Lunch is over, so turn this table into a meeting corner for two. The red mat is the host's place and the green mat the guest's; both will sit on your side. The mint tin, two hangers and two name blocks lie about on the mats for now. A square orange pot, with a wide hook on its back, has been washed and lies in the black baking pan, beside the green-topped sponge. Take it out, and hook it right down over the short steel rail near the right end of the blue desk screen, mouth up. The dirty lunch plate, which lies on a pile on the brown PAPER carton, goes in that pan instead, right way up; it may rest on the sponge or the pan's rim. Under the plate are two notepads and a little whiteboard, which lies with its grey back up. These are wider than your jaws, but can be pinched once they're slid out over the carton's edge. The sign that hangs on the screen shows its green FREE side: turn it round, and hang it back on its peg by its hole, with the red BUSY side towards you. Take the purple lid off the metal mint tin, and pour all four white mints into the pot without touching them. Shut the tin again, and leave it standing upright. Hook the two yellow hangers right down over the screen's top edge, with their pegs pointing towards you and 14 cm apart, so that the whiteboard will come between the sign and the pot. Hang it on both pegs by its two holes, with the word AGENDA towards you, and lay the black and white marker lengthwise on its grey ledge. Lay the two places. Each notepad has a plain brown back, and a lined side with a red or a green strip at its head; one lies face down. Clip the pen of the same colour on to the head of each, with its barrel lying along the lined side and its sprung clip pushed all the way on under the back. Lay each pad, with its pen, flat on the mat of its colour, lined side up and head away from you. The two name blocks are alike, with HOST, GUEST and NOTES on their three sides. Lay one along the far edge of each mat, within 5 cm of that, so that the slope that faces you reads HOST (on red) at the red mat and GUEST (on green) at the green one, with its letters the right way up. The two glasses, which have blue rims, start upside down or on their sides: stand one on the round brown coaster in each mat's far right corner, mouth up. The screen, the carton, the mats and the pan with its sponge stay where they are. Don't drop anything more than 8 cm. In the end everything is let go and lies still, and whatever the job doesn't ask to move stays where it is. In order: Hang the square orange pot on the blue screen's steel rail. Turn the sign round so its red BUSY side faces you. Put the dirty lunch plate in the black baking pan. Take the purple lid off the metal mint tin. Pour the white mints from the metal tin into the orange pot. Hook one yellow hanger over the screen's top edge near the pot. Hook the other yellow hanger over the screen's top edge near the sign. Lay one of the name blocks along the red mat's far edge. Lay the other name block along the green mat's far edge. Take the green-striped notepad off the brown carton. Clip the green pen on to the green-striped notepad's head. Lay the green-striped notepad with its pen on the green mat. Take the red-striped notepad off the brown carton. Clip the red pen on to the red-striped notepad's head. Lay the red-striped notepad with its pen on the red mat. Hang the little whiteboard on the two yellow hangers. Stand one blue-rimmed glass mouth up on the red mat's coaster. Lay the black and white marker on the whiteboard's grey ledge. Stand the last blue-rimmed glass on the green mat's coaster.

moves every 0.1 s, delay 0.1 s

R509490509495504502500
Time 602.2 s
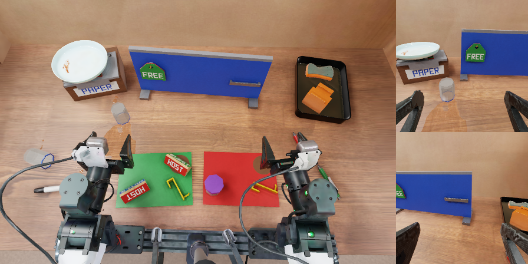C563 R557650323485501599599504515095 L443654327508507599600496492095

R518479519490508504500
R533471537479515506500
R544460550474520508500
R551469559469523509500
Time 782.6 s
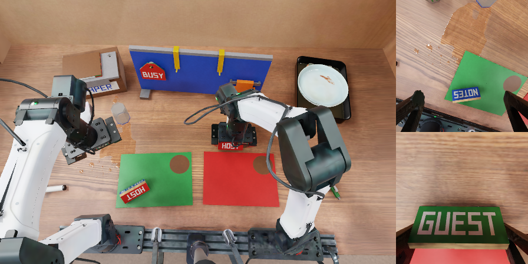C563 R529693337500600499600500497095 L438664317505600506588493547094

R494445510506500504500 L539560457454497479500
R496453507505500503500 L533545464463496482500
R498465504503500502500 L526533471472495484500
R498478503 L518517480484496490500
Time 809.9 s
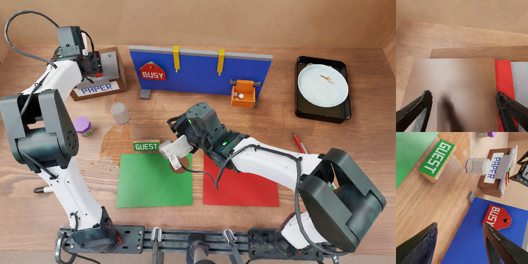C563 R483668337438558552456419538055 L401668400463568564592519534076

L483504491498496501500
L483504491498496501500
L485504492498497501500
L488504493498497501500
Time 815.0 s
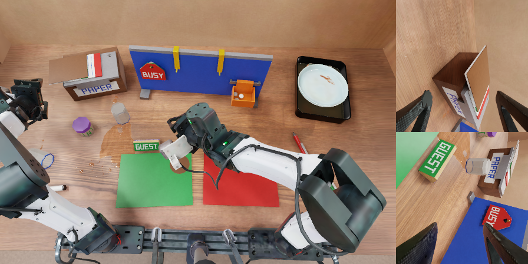C563 R483668337438558552456419538055 L376664370494551586506415552076

L509484508508503491500
L507484508508504495500
L506483508507504497500
L506484508507504497500
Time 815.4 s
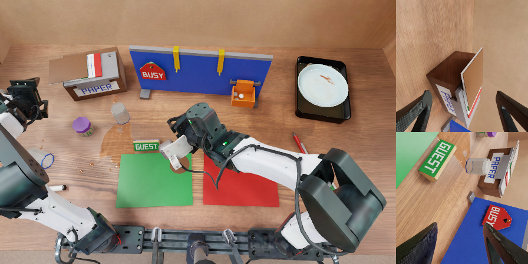C563 R483668337438558552456419538055 L377664370496550587500413550076

L505486506506504498500
L503488505505503499500
L501491503503502500500
L499493502
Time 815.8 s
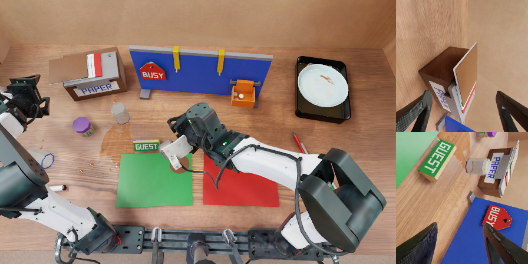C563 R483668337438558552456419538055 L379662371501546589498411546076

L498494502
L497494501
L497494501
L497494501
L498495501
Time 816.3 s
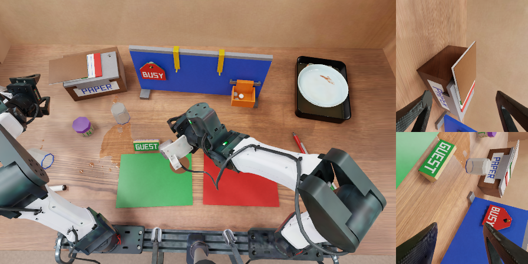C563 R483668337438558552456419538055 L379661371501546589499411546076

L499497501
L499498500
hold
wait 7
L499503501507501501460
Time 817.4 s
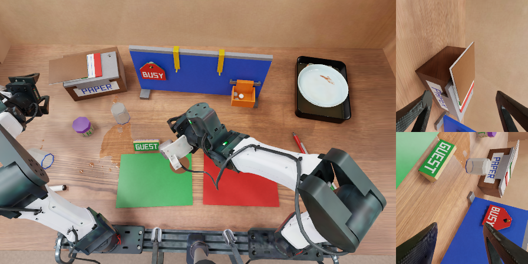C563 R483668337438558552456419538055 L379661372501546589499411546076

L499508502514503501460
L504526498519505496475
L512550495519509489493
L518553504515512486500
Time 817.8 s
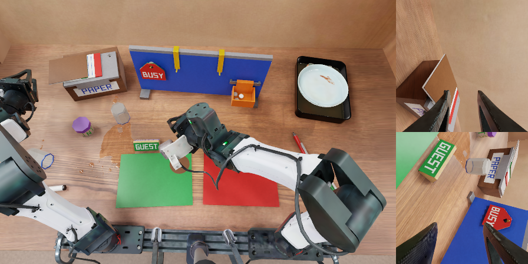C563 R483668337438558552456419538055 L374654375498514599515402514030

L522544514512514485500
L520533519506511487500
L514528520500506488500
L512526511496504489500
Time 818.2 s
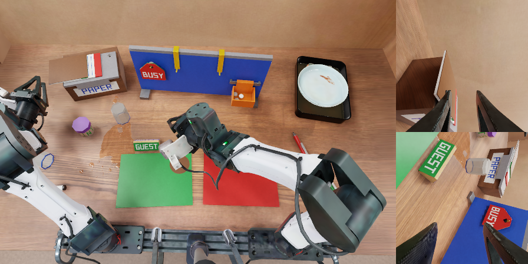C563 R483668337438558552456419538055 L376663379506502600508400501030

L509526499495502491500
L506525496495501492500
L507525496496501493500
L508524497496502493500
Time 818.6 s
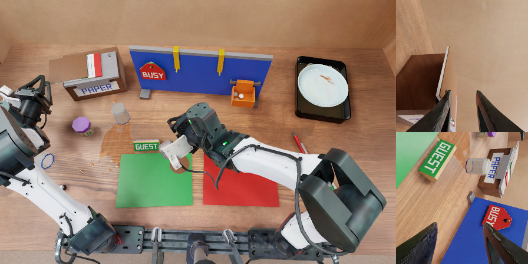C563 R483668337438558552456419538055 L377663380507502600506400501030

L508524497495502493500
L508524497495502493500
L508523497495502494500
L508521497495502494500
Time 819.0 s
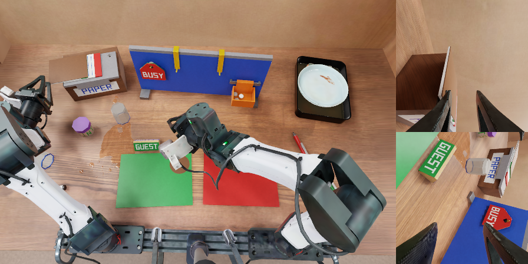C563 R483668337438558552456419538055 L377666380507503600503400503030

L507514498497501496500
L505507499
L502504500
hold
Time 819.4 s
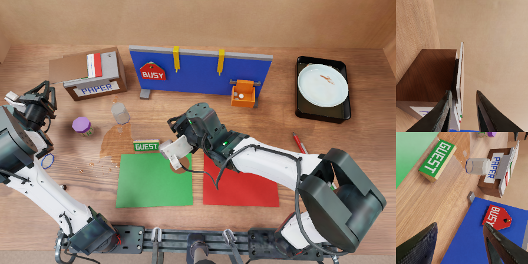C563 R483668337438558552456419538055 L378669379508506600500400506030

hold
L500501504500500500500
L501502508499500499500
L501501512
L500498516
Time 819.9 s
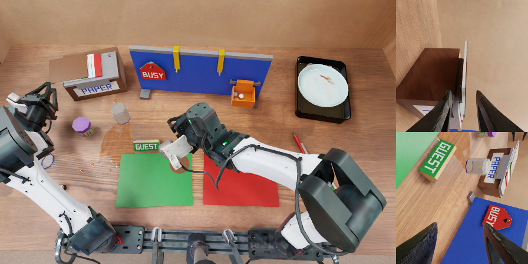C563 R483668337438558552456419538055 L380672379509508599498400508030

L497494517
L495493516502499502500
L494492514502498502500
L494492514502498502500
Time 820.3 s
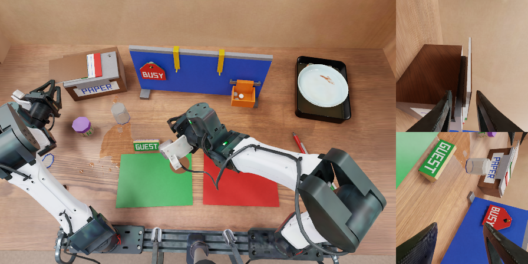C563 R483668337438558552456419538055 L381672383511507599498400508030

L494491514502497503500
L494490515503497503500
L494490512502497503500
L493491509502497502500
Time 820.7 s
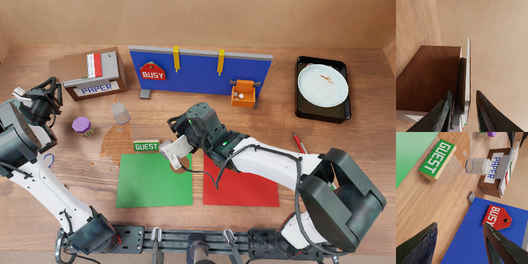C563 R483668337438558552456419538055 L381672385511507599498400507030

L493491507502498502500
L493491507502498502500
L493491507502498502500
L494492506502498502500
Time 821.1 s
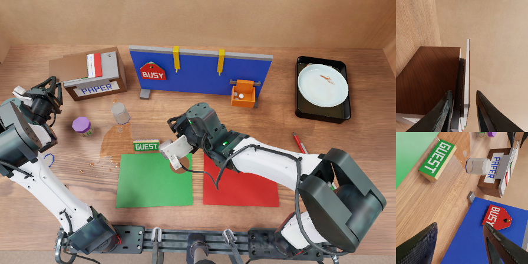C563 R483668337438558552456419538055 L381671386511506599499400506030

L495494505
L497497503
L499498502
hold
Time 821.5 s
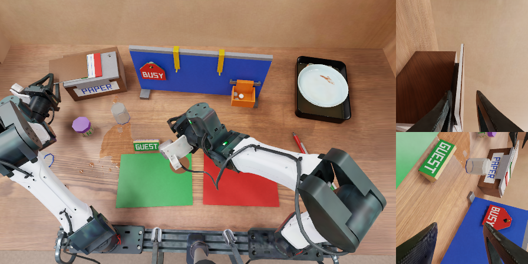C563 R483668337438558552456419538055 L379669387509505599500400505030

hold
L500500500500500500470
L500500500500500500470
L500500500500500500491
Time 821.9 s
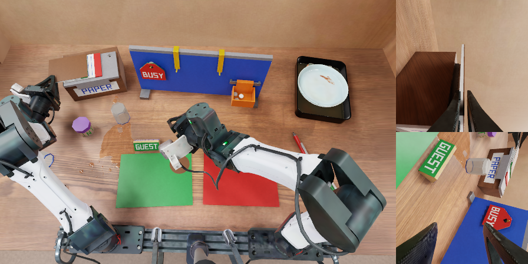C563 R483668337438558552456419538055 L379670387509505599500400505005

hold
L500499500500500500495
L500500500500500500495
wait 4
R515498497498504498500 L500480500501500501495
R531495495496509496500 L500460499502500502495
R551488491494514496500 L517456489498504502495
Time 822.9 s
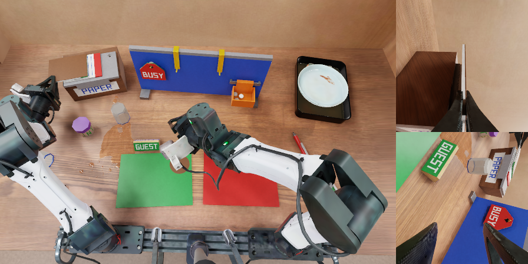C563 R487668335441562552454421541055 L379669387509508599497400508005

R561480490494517497500 L534455479495508502495
R567479488493518497500 L554458468491512502495
R568479487493518497500 L569465462487517500495
R565475488493518500500 L576470459486520501495
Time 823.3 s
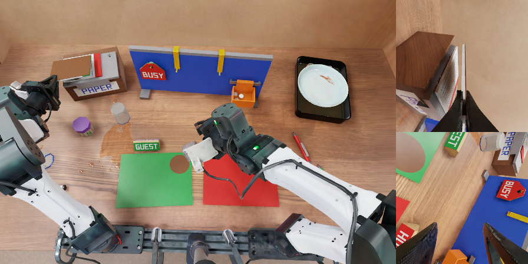C563 R509661330455570556458428556055 L391662379517525595490404527005

R561469489493518502500 L576472458487521503495
R561473487493518502500 L571469462489521506495
R561473488493517502500 L566467467490521509495
R561476486493517503500 L565472468491523509495
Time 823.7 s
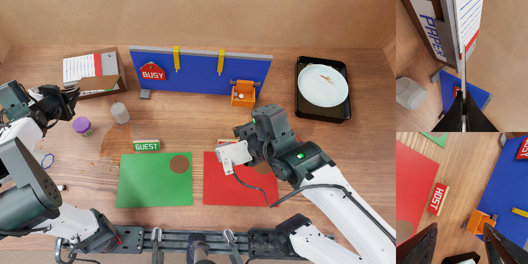C563 R535656323472578556472437573055 L416659363537549579493416554005

R560479486492517504500 L563473470492523510495
R559486485490517505500 L563481468491524509495
R559490486488517506500 L563488467489524508495
R558493485489517508500 L561497467487524508495
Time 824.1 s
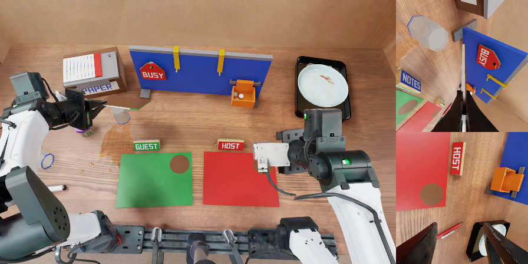C563 R560654314487586549498450587055 L439657349553565554512431571005

R558493486491516509500 L561504467485524507495
R558499485492517511500 L560507467484522506495
R559504486493518513500 L559509468483521505495
R559510485494521515500 L548510474486516504495
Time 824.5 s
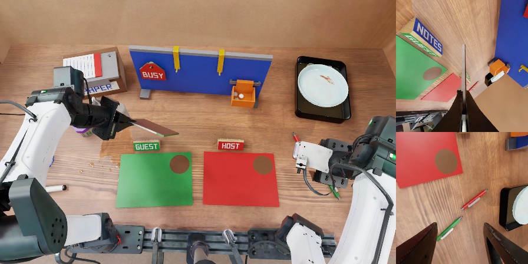C563 R583656305492592539532466588055 L462660335559578521539450577005

R559515484495523516500 L537510479488512503495
R552529481495528520500 L519504489493505502495
R547539479496532523500 L508500496497501500495
R538548481499535524500 L502497501
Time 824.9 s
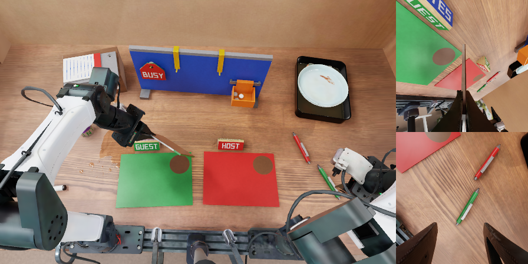C563 R603666296486593534566483573055 L470664329557582506549460577005

R529556481500537526500 L502496501
R515547486503530522500 L502496500
R508535492505524517500 L502496500
R500517499505515511500 L502496500
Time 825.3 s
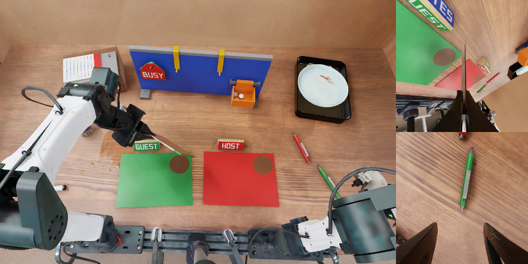C563 R613682288482590539589498546055 L470664329557582506549460578005

R496508503504508508500 L502496500
R495503506504504506500 L502496500
R495503505504503505500 L502496500
R495503505503502505500 L502496500
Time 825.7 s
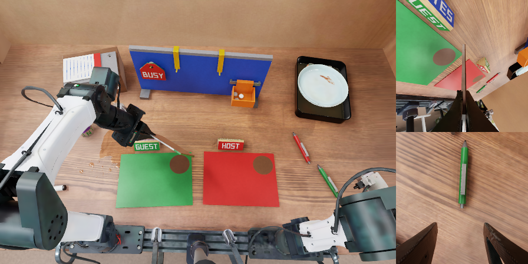C563 R613683288482589541591499541055 L470664330557582506548460578005

R495503505503502505500 L502497500
R496502504503501504500 L501498500
R497501503502501503500
R499501502
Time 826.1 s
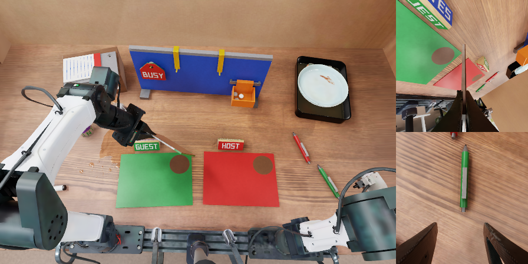C563 R612684289480588544592501540055 L471663330558581506548460578005

hold
hold
hold
hold
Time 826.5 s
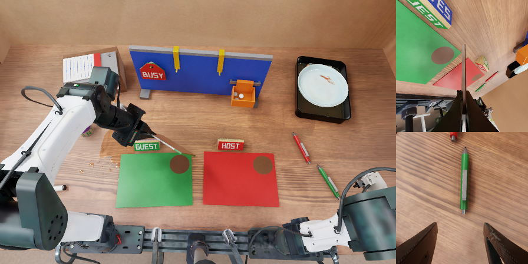C563 R612684289479587545592502539055 L471663330558581507548459578005

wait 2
R498509506
R496517512500498499500
R493522513499499501500
R491521513
R492518511
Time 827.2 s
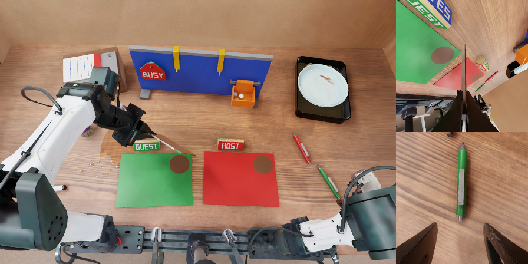C563 R612691292481588544592500540055 L471663330558581507548459578005

R493516510
R494514510
R494512509
R496508505500502502500
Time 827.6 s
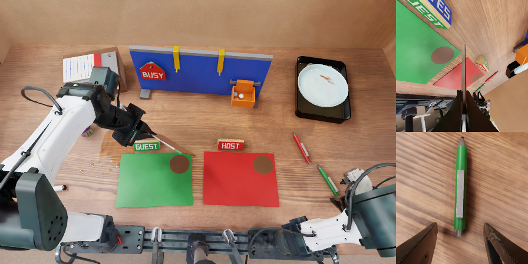C563 R611696295481588544592501539055 L471663330558581507548459578005

R498505501500503501500
R499502501
hold
R498501499
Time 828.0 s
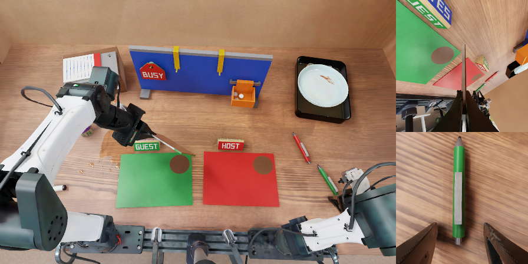C563 R611697296481587545593501537055 L471663330558581507548459578005

R498501499
R498501499
R498501499
R498501499
R498501498
R498501498499499500460
R498501498499499500460
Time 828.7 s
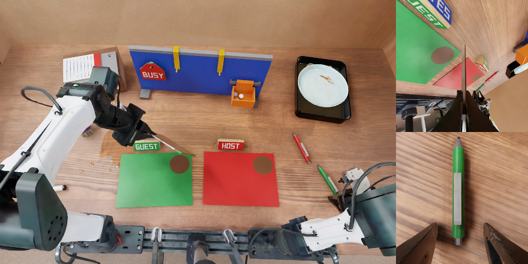C563 R611697296482587546593500537035 L471663330558581507548459578005

R498501498499499500466
R499501498498499500485
R499501498498499500488
R499501498498499500489
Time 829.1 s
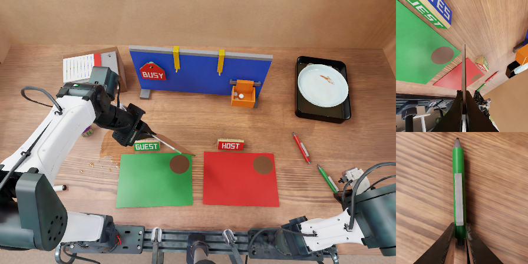C563 R611697296481587546593501537013 L471663330558581507548459578005

R499501498498499500489
R500501498
R500501498
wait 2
R506480501500500497490
R513460503501500494490
R509449510499498493490
R507444520498497492490
R479456528493495501490
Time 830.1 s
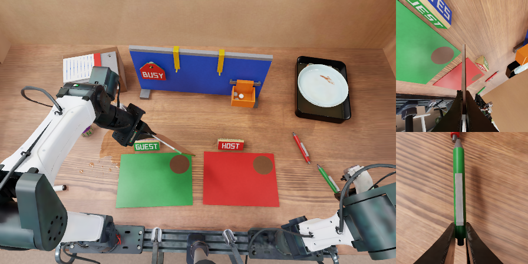C563 R607687296476589539591507540013 L471663330558581507548459578005

R461467534489495507490
R447474533486495513490
R441476530485497517490
R439476522485498517490
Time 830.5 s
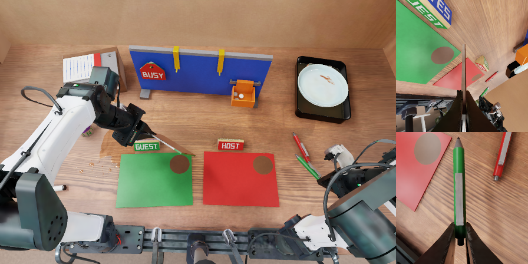C563 R586680303456588516581531549013 L471663330558581507548459578005

R437477518485499517490
R432479506483499519490
R427481496481499521490
R428479490484499521490
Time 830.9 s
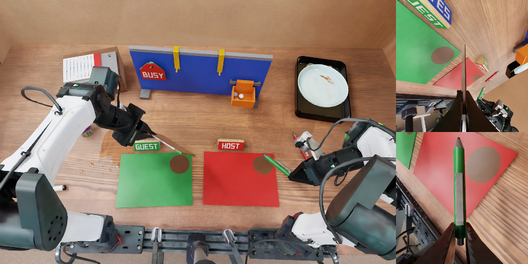C563 R563675302440579490568557546013 L471663330558581507548459578005

R427477485485499521490
R429476481486500521490
R429475478486501521490
R431476473487501521490
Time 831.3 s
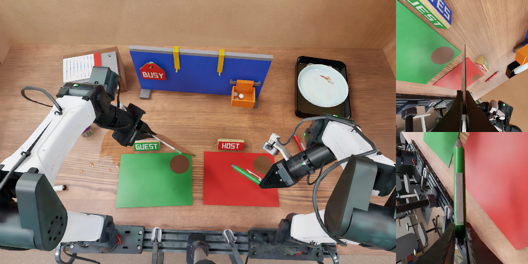C563 R541671293429563468551577538013 L471663330558581507548459578005

R433476470487502521490
R437476491491504519490
R440474512493506517490
R450475527494508513490
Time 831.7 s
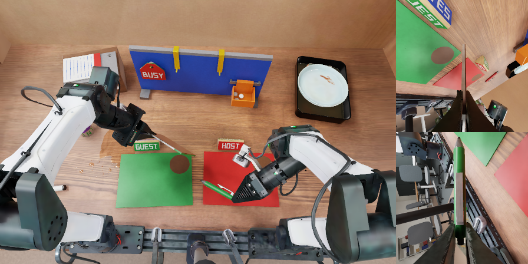C563 R522669286424550458538586536013 L471663330558581507548459578005

R459476533494508510490
R468478535495507508490
R472480533497505507490
R476481530499504507490
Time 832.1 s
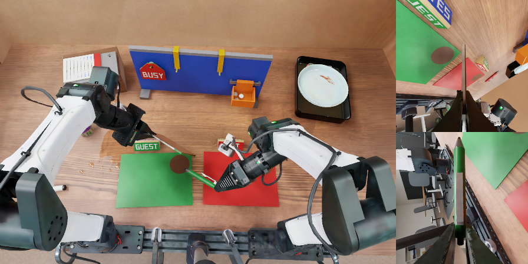C563 R513667294422546459537588529013 L471663330558581507548459578005

R478482529500503508490
R484486518498503507490
R489491509498502506490
R491490505499502506490
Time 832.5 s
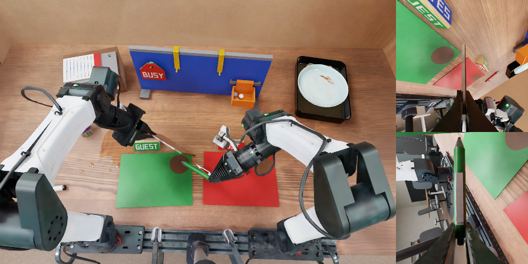C563 R511667298421545458538589525013 L471663330558581507548459578005

R492490506500502507490
R492490506500501507490
R492490505500501507490
R492490506501501507490
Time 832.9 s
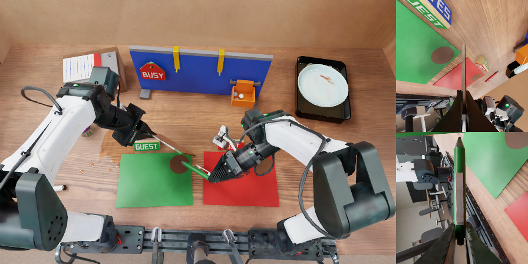C563 R511667298421545458538589524013 L471663330558581507548459578005

R492489506502501507490
R493490505501501506490
R495491504501501505490
R496493504501501503490
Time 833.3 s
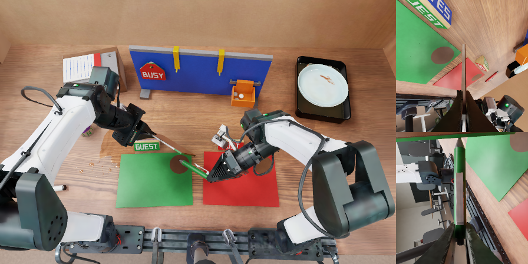C563 R509665298419541459534591523013 L471663330558581507548459578005

R498495504
R499497503
R500498502
hold
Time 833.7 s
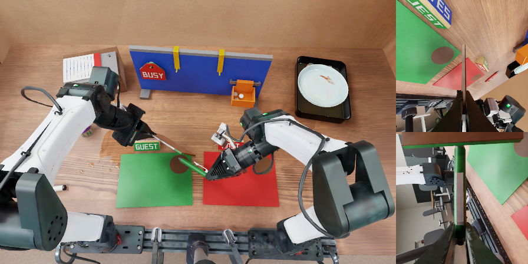C563 R509664299418540459533591524013 L471663330558581507548459578005

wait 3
R502500506
R503499512502500500490
R502501513
R501505512502498501490
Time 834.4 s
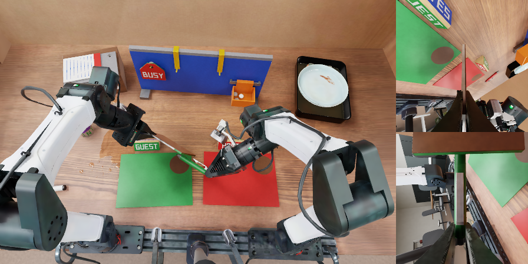C563 R508663302418540460532591526013 L471663330558581507548459578005

R501506509
R501506509
R500505506501498500490
R498505505
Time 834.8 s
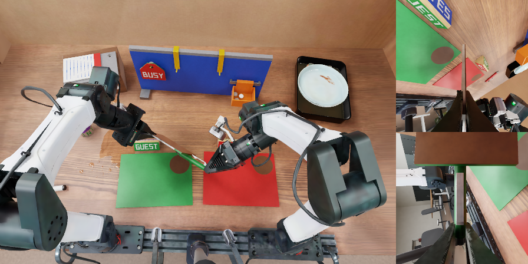C563 R508663304418540459531591527013 L471663330558581507548459578005

R499504504
R500504503
R501504504
R501504504
R501504503
R500503503
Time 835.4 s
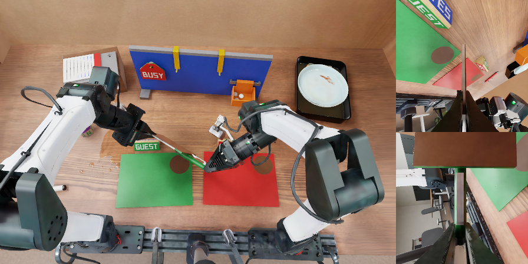C563 R507663304418540458531591527013 L471663330558581507547460578005

R500503502
R501502502
R501502501
hold
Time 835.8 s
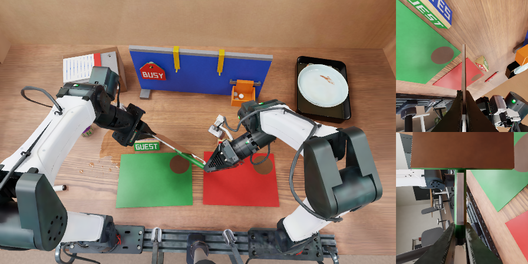C563 R507664305419540458531591527013 L471663330558581507548459578005

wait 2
R494499500499499500490
R488497500498498501490
R486497502
R488498502
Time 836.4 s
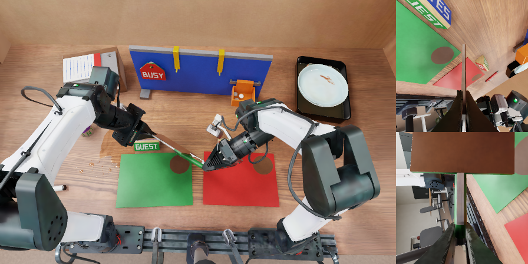C563 R505664306419541457530591530013 L471663330558581507549459577005

R490498502496501501490
R490499502496501501490
R489498503497501501490
R488497503497501501490
